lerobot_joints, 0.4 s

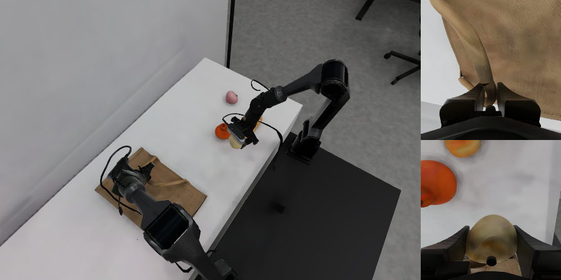R joints 14 90 -34 27 28 -78, 232 -170 116, 15 28 -95, -96 26 -7, 59. L joints -8 112 -75 -25 39 16, 427 194 144, 29 -31 -91, 12 95 -29, 16. Camera 13 324 1021, 30 -41 -86, -81 -59 0
{"right_j1.pos": 13.6, "right_j2.pos": 90.2, "right_j3.pos": -34.2, "right_j4.pos": 27.2, "right_j5.pos": 27.9, "right_j6.pos": -77.8, "right_grip.pos": 59, "left_j1.pos": -8.1, "left_j2.pos": 112.5, "left_j3.pos": -74.8, "left_j4.pos": -25.0, "left_j5.pos": 38.7, "left_j6.pos": 15.8, "left_grip.pos": 16}

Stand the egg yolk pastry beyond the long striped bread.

{"right_j1.pos": 2.1, "right_j2.pos": 87.8, "right_j3.pos": -36.5, "right_j4.pos": 24.5, "right_j5.pos": 30.3, "right_j6.pos": -74.9, "right_grip.pos": 55, "left_j1.pos": -13.1, "left_j2.pos": 111.1, "left_j3.pos": -80.7, "left_j4.pos": -21.8, "left_j5.pos": 45.6, "left_j6.pos": 3.8, "left_grip.pos": 11}
